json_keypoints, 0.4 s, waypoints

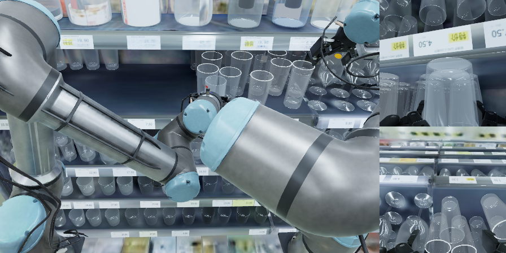R 379 -435 223, 49 0 -87, -2 100 -1, 87. L 431 -114 71, 89 -24 -38, 26 97 0, 70. Camera -339 7 557, 78 -4 -62, -3 -100 2
{"right": {"points": [319.5, -434.8, 327.8, 379.5, -488.7, 224.0, 377.8, -381.6, 222.7]}, "left": {"points": [323.2, -84.7, 116.3, 442.3, -70.5, 71.4, 418.8, -157.0, 71.1]}}

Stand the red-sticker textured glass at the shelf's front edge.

{"left": {"points": [302.5, -45.4, 122.8, 415.9, -56.9, 77.8, 400.1, -104.2, 77.5]}}
